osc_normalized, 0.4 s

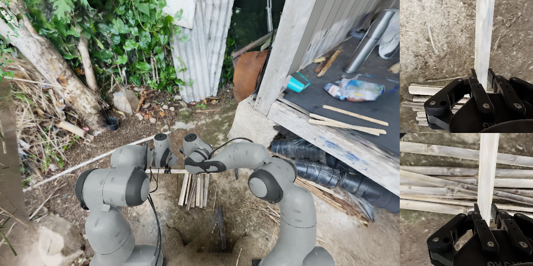R 530 101 95, 0 -1 -100, -100 -1 0, 25. L 530 259 95, 0 0 -100, 100 0 0, 25. Camera -87 36 1141, 68 2 -74, 2 -100 -1

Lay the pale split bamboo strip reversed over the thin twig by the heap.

[0.001, 0.003, -0.001, 0.000, 0.000, 0.000, 1.00, 0.001, 0.002, -0.001, 0.000, 0.000, 0.000, -0.26]
